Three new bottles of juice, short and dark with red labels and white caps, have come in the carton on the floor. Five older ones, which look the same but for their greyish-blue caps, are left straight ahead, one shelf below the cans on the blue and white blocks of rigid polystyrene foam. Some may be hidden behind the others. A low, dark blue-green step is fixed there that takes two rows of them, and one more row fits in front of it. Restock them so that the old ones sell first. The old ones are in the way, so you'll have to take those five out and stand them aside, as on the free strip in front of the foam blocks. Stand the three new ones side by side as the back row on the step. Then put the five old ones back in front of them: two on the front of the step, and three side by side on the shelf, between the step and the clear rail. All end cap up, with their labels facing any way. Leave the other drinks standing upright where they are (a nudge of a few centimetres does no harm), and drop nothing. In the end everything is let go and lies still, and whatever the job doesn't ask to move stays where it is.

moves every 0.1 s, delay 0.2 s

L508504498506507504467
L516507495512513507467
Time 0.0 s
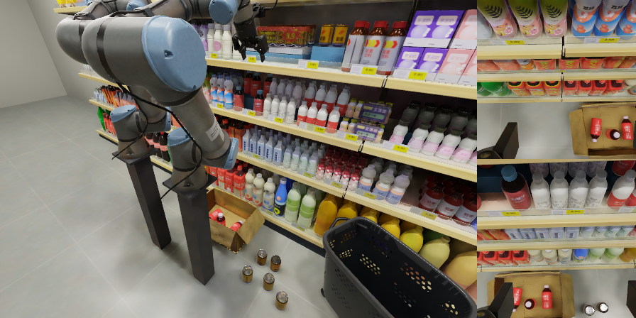C533 R516537496529586541581501441088 L410542570527588538581500442088

R509504489499501501500 L528512491521523512468
R517508479498503502500 L534514489526528515484
R531515462496505504500 L540517488529533517500
R537518455496506504500 L540517488529533517500
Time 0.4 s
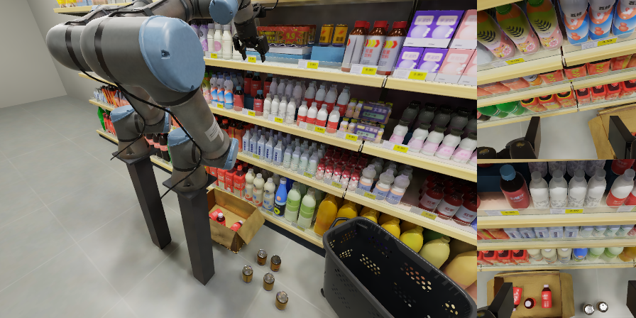C533 R518537494529587541580501441088 L417545568527583548568519429055

R543521448495507505500 L540518487529533518500
R542520448495507505500 L540518486530532519500
R543521448495507505500 L540518485531530521500
R543520447495507505500 L539519485531529521500
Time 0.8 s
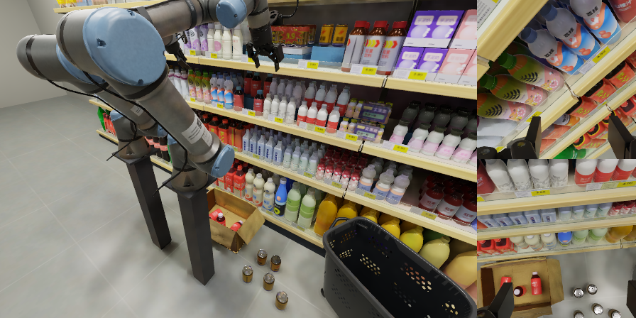C533 R531544478527590534576502434088 L431551564534569565526559424054

R544520448495507505500 L538520484532527523500
R544519447495507505500 L537520484532526524500
R543519447495506505500 L536521483533523526500
R543519447495506505500 L535521483534521526500
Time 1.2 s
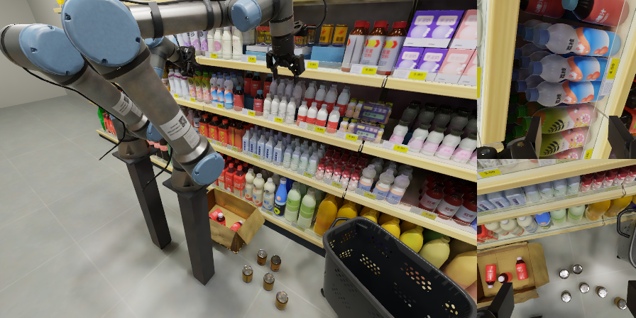C533 R547552458524594525569502428088 L446558558543550575482586452054

R543520448495507505500 L534522482535518526500
R543520448495507505500 L534522482535517526500
R541519449495507505500 L532522481536515527500
R539518451495506505500 L531522481537514527500
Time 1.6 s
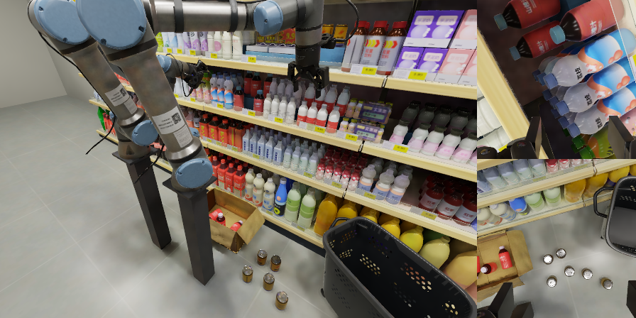C533 R561558441520596518564502423088 L457564553549533580450586495054

R530514463496505504500 L530522480538512527500
R522510473497503502500 L531522480538511527500
R511504488 L529521481536510525500
R505502495 L527520482535509523500
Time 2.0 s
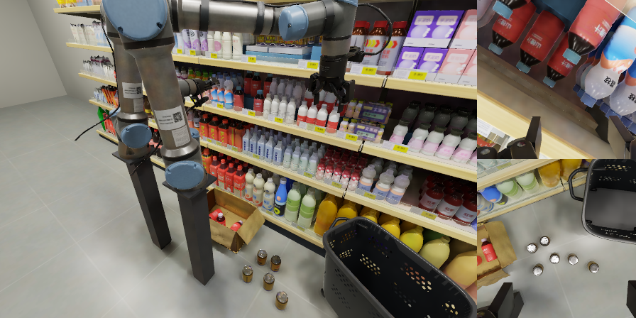C533 R576565423515598510557500418088 L470573545557510582426550545054

L521515486526507518500
L516511489520505513500
L507505495509503506500
L503503498504501502500
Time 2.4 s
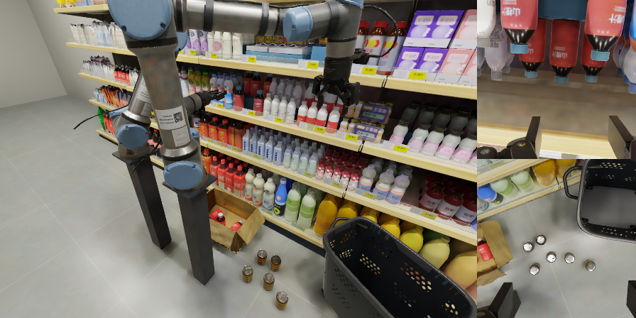C533 R577566421514599509556500417088 L479579539565495576424507565054

hold
hold
hold
hold
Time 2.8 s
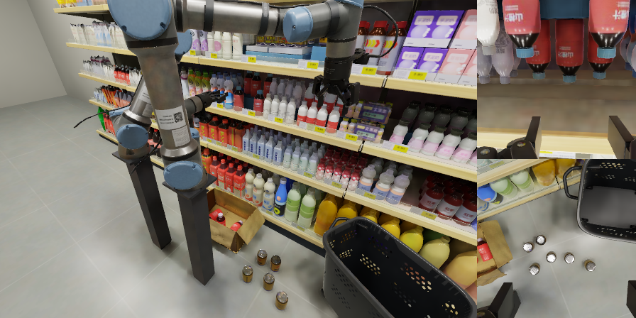C533 R577566421514598509556500417088 L480580538566493575425500566054

L504502514500499500500
L508504528500497500500
L513508549500495500500
L516511559500493500500
L517512565500493500500
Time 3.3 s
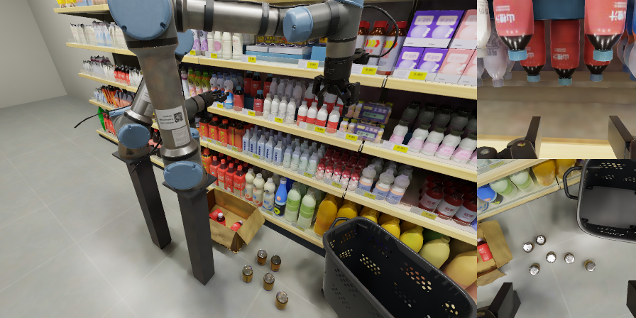C533 R578566421515598509556500417088 L482581545565493576424500565054

L516512562500493500500
L512509548500495501500
L509507535500496501500
L504503516
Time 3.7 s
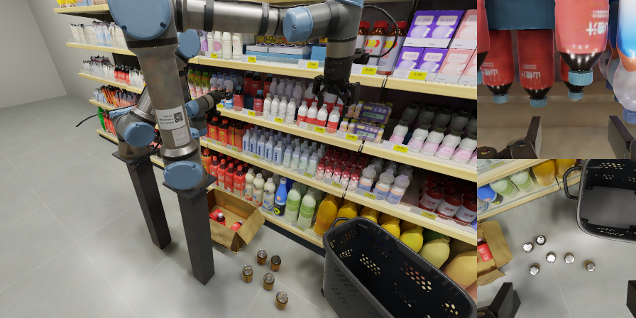C533 R578566421515598509556500417088 L488585567558493581419500558054

L502502507
hold
hold
L506501509
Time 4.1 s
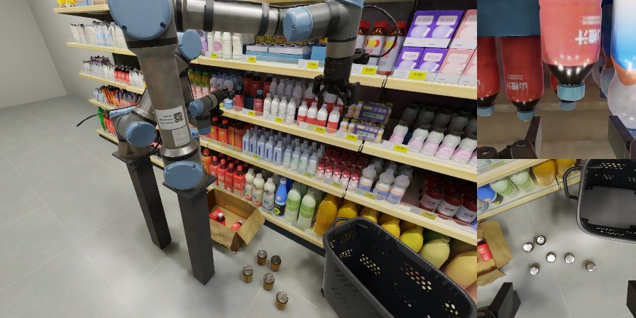C533 R578566421515598509556500417088 L490586573556493582417500556054

L512501518
L517500527
L517500528
L518500529
L519501528
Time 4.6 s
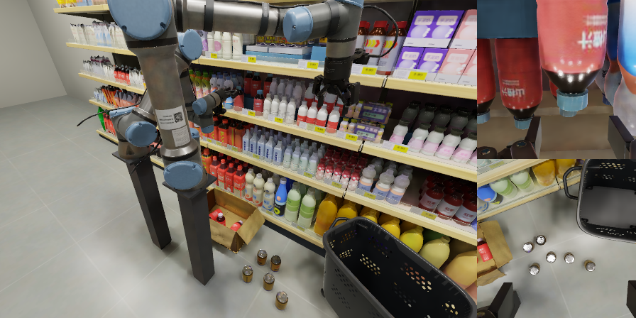C533 R578566421515598509556500417088 L494586580556493583417500556054

L516501524
L513501520
L506501511
L503501505
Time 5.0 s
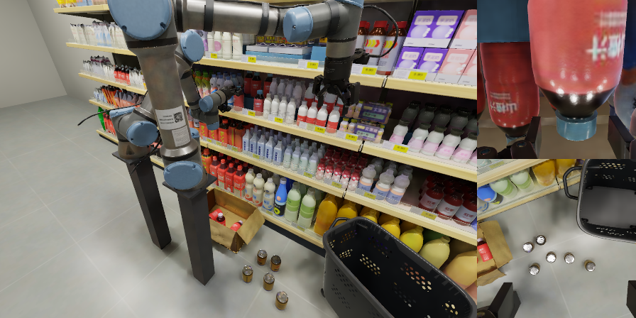C533 R578566421515598509556500417088 L501586589556493583417499556054

hold
hold
L500500501499500500460
L500500501499500500460
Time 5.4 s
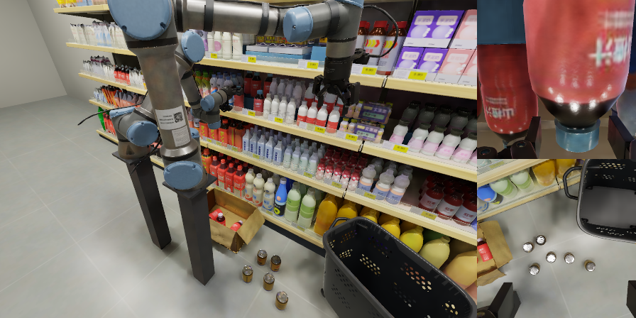C533 R578566421515598509556500417088 L502586591556493583417499556054

L499499500500500500460
L499498500501500499463
L499485500500500499467
L500474500500500500467
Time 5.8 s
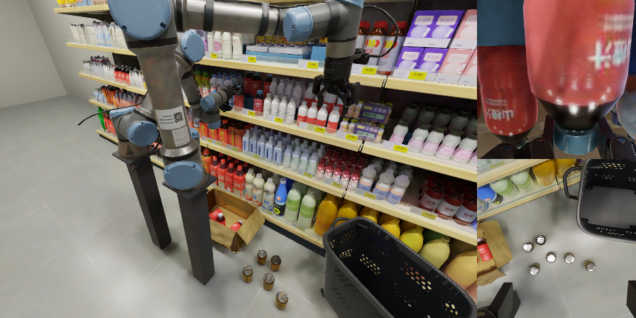C533 R578566421515598509556500417088 L502586591556493583417500556033

L499462498500500500468
L498462497
L491473486
L485485476500502500490
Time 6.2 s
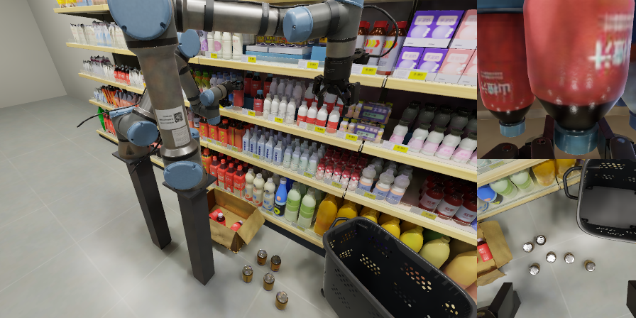C533 R578566421515598509556500417088 L502577591556493583417500556033

L475495461500503500490
L469496453500504500490
L469494447500504500490
L475490445500505500490
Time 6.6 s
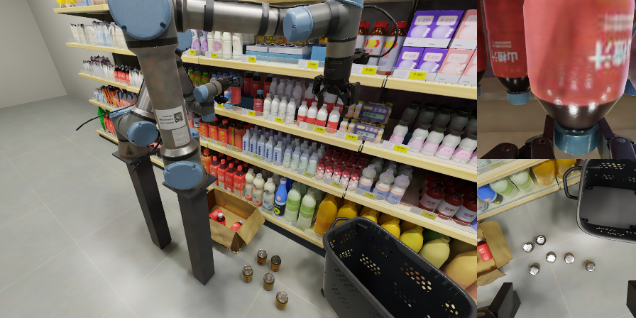C533 R578566421515598509556500417088 L495572581558494581419500558033

L495477449501505499490
L510467453500505499490
L530455461500506499490
L537451465500506500490
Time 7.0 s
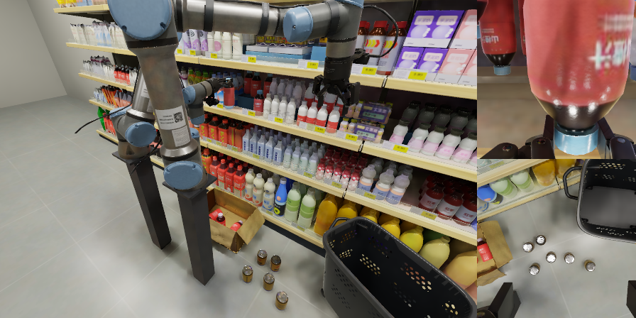C533 R578566421515598509556500417088 L488569564562494578422500562033

L544448468501506500490
L543449468501505500490
L543449468500505500490
L543449468500505500490
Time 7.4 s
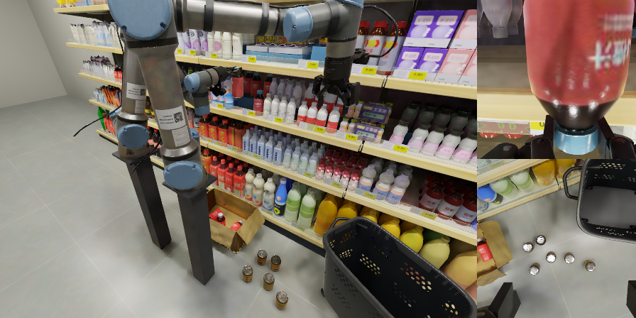C533 R578566421515598509556500417088 L502550550568494573427500568033

L542448467500506500490
L543448468500506499490
L542448467500506499490
L543449468500505499490
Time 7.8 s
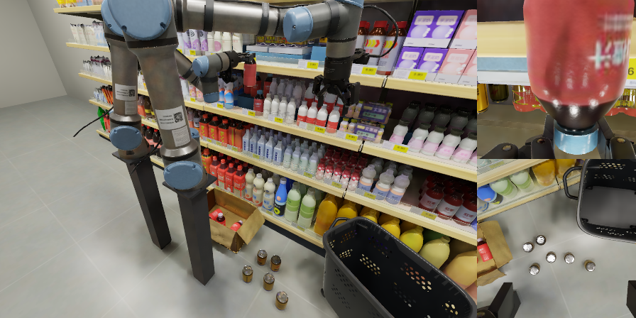C533 R578566421515598509556500417088 L518532538573494568432500573033

L542449467500505500490
L543449468500505500490
L545453472500505500490
L547455477500505500490
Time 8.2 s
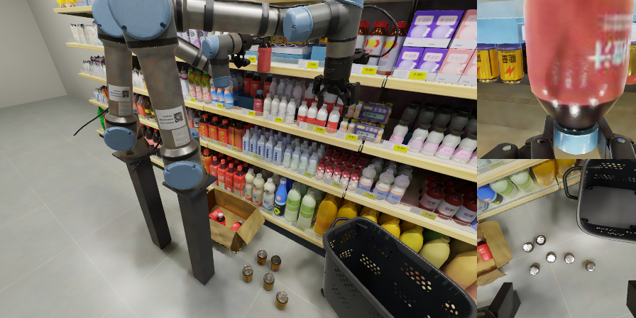C533 R578566421515598509556500417088 L534513527577493563437500577033

L549467495
L550477509
L548491524500499500490
L544495529500498500490
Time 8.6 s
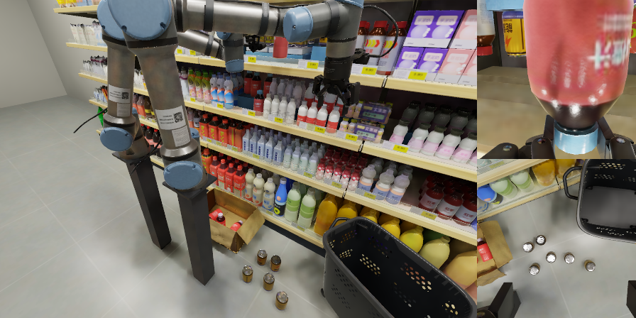C533 R578566421515598509556500417088 L551498521580493559441500580033

L540500532500497500490
L539500531
L530508524
L521514517500499500490
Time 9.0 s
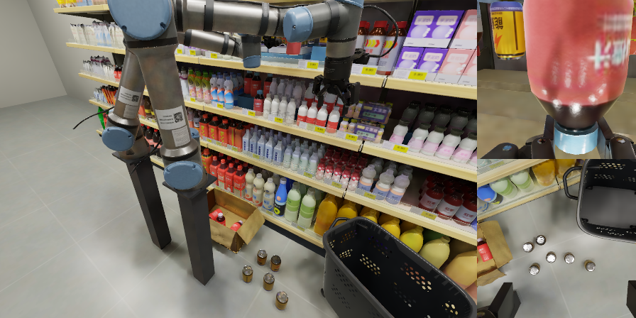C533 R578566421515598509556500417088 L568497531579493561439500579033

L509523507
L503526503
L499528500
L500527500
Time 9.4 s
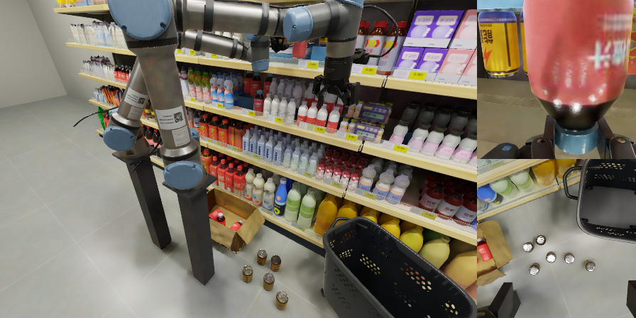C533 R578566421515598509556500417088 L575502537578493562438500578033

L500516500
L500507500
hold
hold
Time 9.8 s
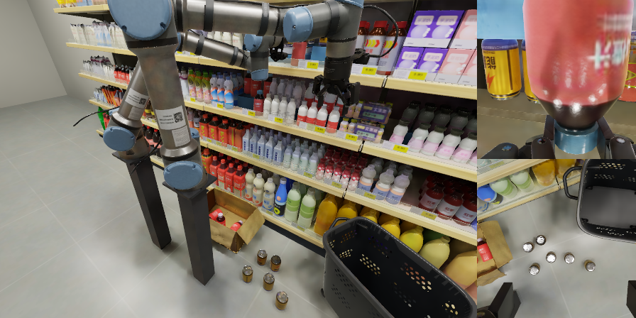C533 R578566421515598509556500417088 L574510537578493562438500578033

L500501500500500500522
L500501500500500500522
L488500491500501500522
L477501481500501500515
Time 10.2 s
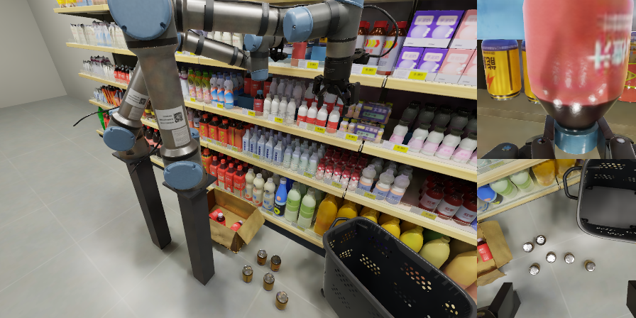C533 R578566421515598509556500417088 L574510537578493562438500578036

L461499468500502500500
L455498462500503500500
L448503463
L448509466
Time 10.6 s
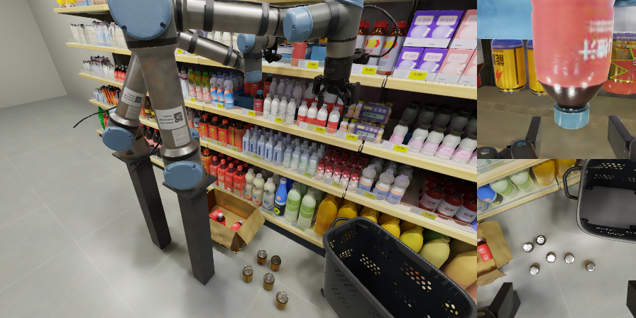C533 R578566421515598509556500417088 L567511531579493561438500579054

L451527483
L456541497500499500500
L462555514500498500500
L465558519500496500500
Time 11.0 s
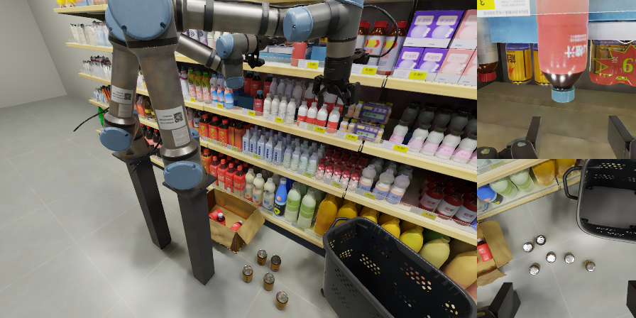C533 R578566421515598509556500417088 L547517520580494560440500580054

L468561524500496500500
L468563523500496500500
L469563524500496500500
L468563523500496500500
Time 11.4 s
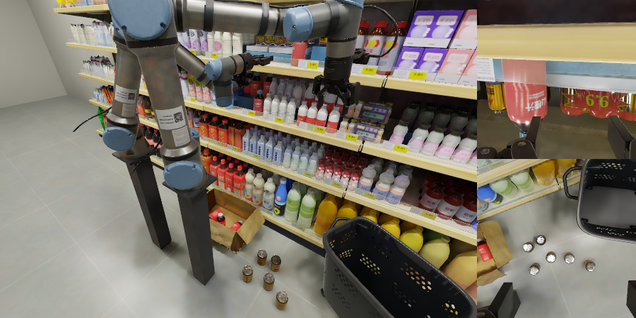C533 R578566421515598509556500417088 L534538527577493563437500577054

L469563524500496500500
L468564524500496500500
L470563525500496500500
L471563526500496501500
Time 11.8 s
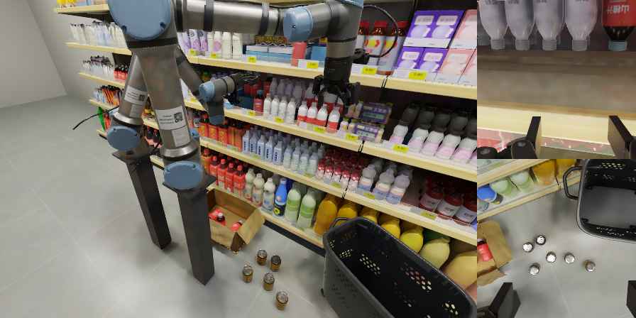C533 R578566421515598509556500417088 L522561535574493567433500574054

L486551531
L500541535
L514522531
L517512525
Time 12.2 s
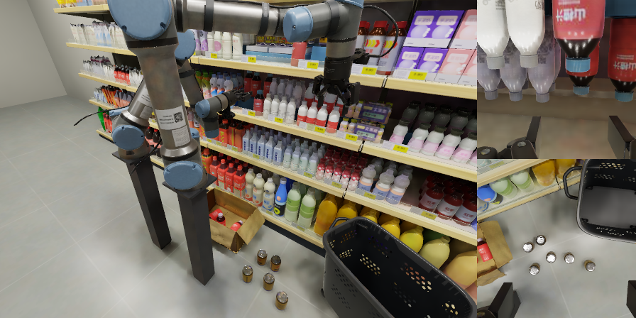C533 R578566421515598509556500417088 L514582546571493570430500571054

L512502513
L505502506
hold
hold
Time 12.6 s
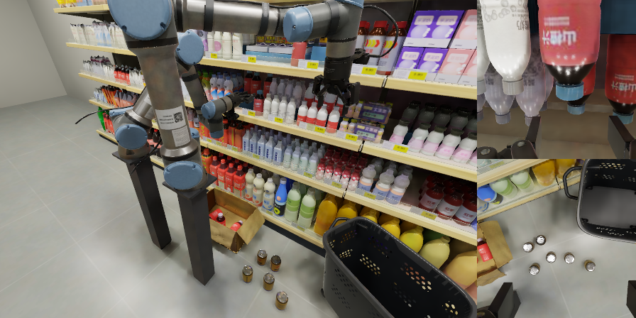C533 R578566421515598509556500417088 L518586554571493570430500571054

hold
L508500508
L515500515
L522500522
L523501523
L524501524
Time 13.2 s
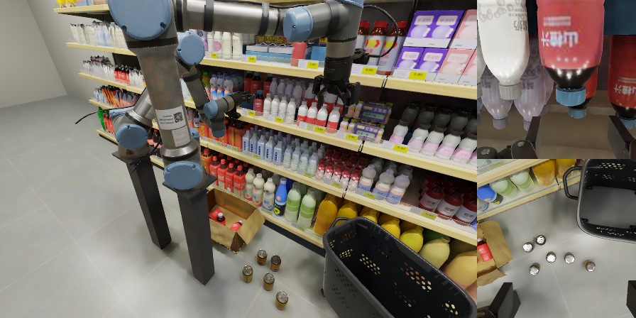C533 R578566421515598509556500417088 L522586557571493570430500571054

L524501524
L520501521
L517501517
L509501509
